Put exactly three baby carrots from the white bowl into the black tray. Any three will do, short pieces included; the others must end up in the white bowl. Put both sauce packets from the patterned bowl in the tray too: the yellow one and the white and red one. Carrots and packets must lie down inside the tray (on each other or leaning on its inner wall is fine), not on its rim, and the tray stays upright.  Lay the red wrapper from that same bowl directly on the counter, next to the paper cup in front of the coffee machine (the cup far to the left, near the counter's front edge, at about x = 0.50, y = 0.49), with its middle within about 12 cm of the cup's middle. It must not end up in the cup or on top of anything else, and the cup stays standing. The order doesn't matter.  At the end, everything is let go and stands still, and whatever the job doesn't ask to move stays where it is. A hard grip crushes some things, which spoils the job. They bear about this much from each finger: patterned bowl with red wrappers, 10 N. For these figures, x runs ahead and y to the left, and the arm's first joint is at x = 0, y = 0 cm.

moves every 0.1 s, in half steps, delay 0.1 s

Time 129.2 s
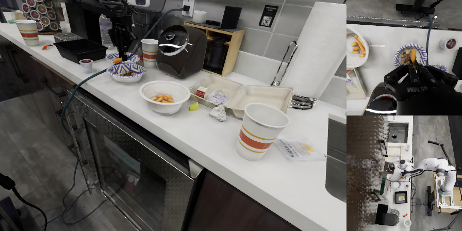C535 R456554413497600500420498560012e374438344

R443492540500516494490
R442492542500516494490
R440494543500518494490
R434494551500520494490
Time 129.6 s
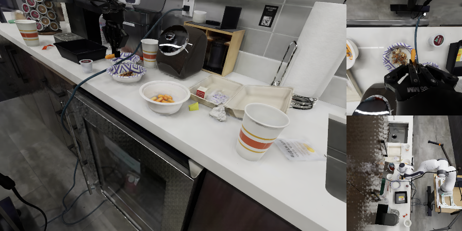C535 R448554421497600500424498565012e371437346

R445494539500516492490
R442494542500516492490
R440492545498518492490
R436492551498520492490
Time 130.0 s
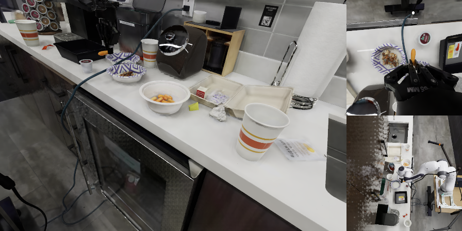C535 R439554430497600500429498570012e369437348

R449492538498516492490
R449494538498516492490
R447494541498516492490
R442494549498518492490
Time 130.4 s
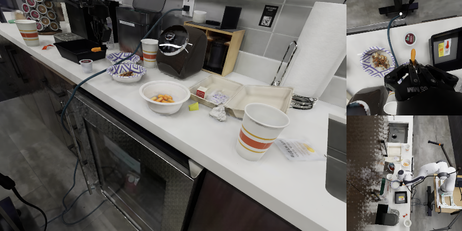C535 R429554438496600500434497575012e367437351

R453494539497514490490
R453494545497514490490
R452496550498516492490
R446496558500518492490
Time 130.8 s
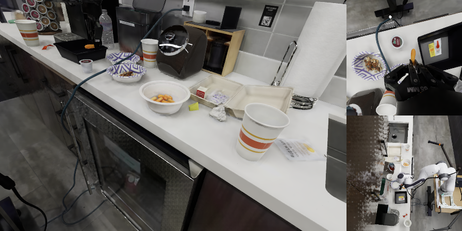C535 R420553445497600500439498579012e364437353

R460498547498516492490
R457500552498516492490
R455502557498516492490
R448504564498518494490
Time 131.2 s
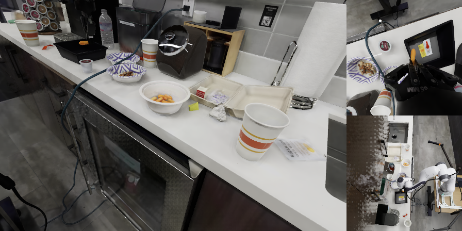C535 R411552453497600501445498584012e362438356

R459504552498514494490
R462524549496514495490
R467540543496512495490
R471550542496512495490
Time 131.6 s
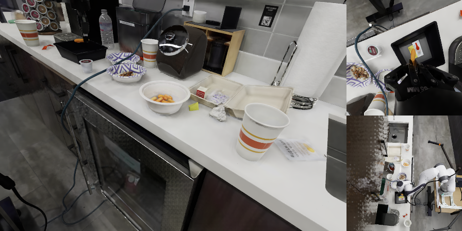C535 R403553460497600501450498586012e362439359

R476546538498510494490
R491546532500508492490
R502542522500506492490
R508538514500504492490
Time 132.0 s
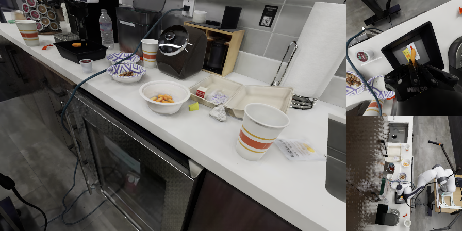C535 R398560464497600499452499588012e363442363

R512534511500504492490
R511530509502502491490
R511526509502502491490
R511524507502502491490
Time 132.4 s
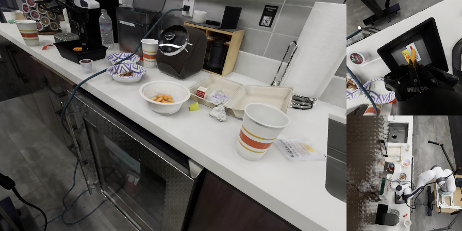C535 R398565465497600499453499588012e364444365

R511524507500504492490
R512522505500504492490
R512518505500504492514
R512512507502502491511
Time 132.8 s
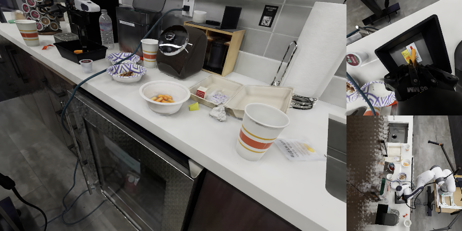C535 R398568465496600499453499588012e365445366

R511506507502502491511
R511504507502502491500
R510504505500502492500
R510504505500502492500
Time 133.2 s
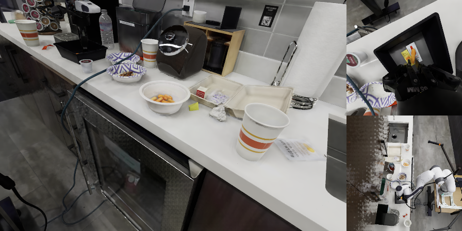C535 R399568465497600500453499588023e365446366

R507504504500502494500
R504504505
hold
hold
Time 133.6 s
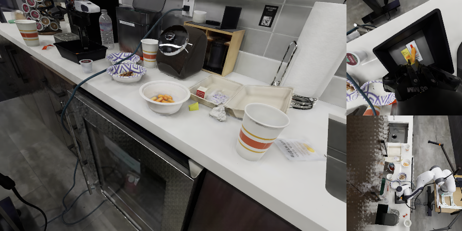C535 R399569466500600500454500589023e364446367

hold
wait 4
R499462498
R499426498500504500500
R519400473500510500500
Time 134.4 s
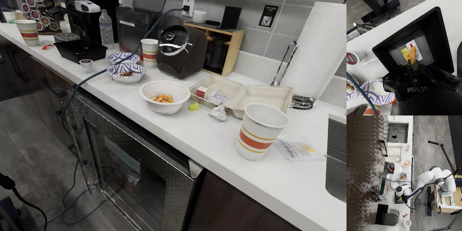C535 R400568467500600500454500589023e364445366

R537386443496516501500
R551410418497518503500
R557442406495518506500
R553474399496516507500
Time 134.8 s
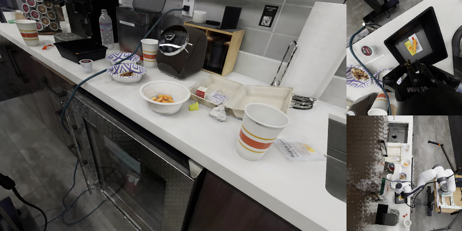C535 R408555463503600501460500592023e362441362

R528494419496510507500
R526498419496508507500
R526494421498508507500
R537492416500508506500
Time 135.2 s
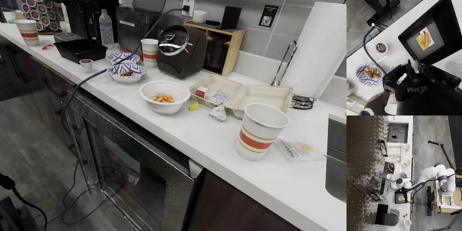C535 R417554453503600499468502595023e363439357

R527488429502506506500
R531488428502506506500
R533490428504508505500
R541490421504508505500
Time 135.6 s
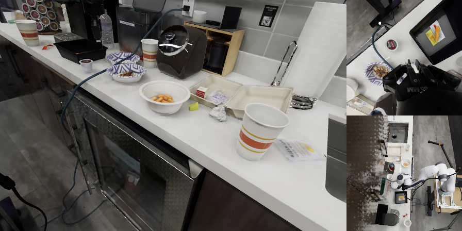C535 R425554445502600498473502596023e364438354

R529492435504506505500
R531492435504506505500
R532492434504508505500
R540492425504510505500
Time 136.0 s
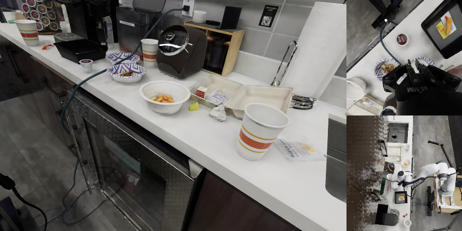C535 R433554436502600498478503598023e365437352

R528492439506506505500
R531492436506506505500
R533492436506508505500
R541492427505510503500
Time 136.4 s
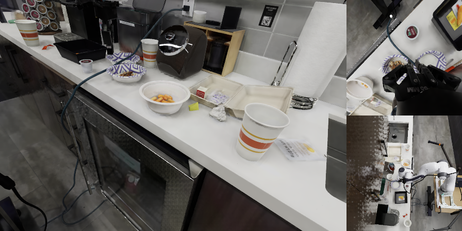C535 R442554427501600498484503599023e367437349

R528492441505506503500
R530492439505506503500
R532492438506508505500
R540492432506510505500
